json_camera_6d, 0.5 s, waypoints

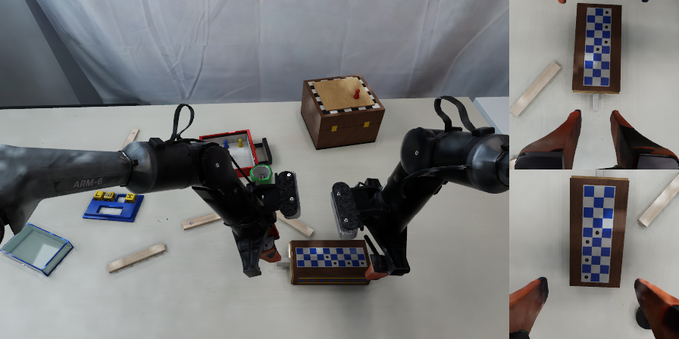R 186 127 569, -14 68 72, -1 -73 68, 91. L 30 129 576, 45 61 65, 0 73 -69, 31. Camera 592, -3 -68 -73
{"right": {"position": [0.186, 0.127, 0.569], "rotation": [-0.990, -0.092, -0.108, -0.007, -0.730, 0.684], "gripper": 0.091}, "left": {"position": [0.030, 0.129, 0.576], "rotation": [0.893, -0.306, -0.331, -0.005, 0.727, -0.687], "gripper": 0.031}}

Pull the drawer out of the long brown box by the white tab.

{"right": {"position": [0.185, 0.164, 0.611], "rotation": [-0.989, -0.095, -0.113, -0.007, -0.733, 0.680], "gripper": 0.092}, "left": {"position": [0.045, 0.165, 0.618], "rotation": [0.893, -0.307, -0.329, -0.003, 0.727, -0.686], "gripper": 0.032}}
